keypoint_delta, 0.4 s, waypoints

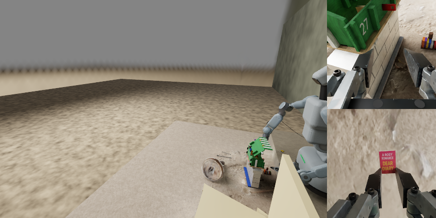R 1255 1127 1877, -20 97 -14, -68 -4 73, 20. L 1032 961 1330, -14 40 90, 98 18 7, 40. Camera 1219, 0 28 96, 100 0 0

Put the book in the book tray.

R479528404404448456432446428 L526552580508562456529536493
